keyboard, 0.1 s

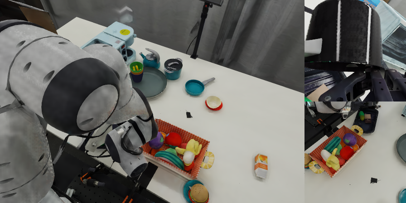R -234 733 466, -56 26 79, 57 -57 59, 8. Camera 871, 0 80 60, 100 0 0

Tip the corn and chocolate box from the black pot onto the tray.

> d2 r7 x8
